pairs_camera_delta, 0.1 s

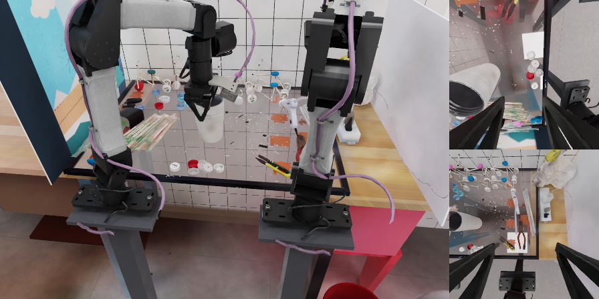R 257 -238 806, 5 39 92, 99 6 -8, 90. L -55 -103 881, 3 82 57, -20 56 -80, 56. Camera 635, -1 -79 -62

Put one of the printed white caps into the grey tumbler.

R: position x=+0 y=+0 z=+0 | L: position x=+0 y=+52 z=+14 rotation rx=+2.3 ry=-11.4 rz=-6.4 grip=+1
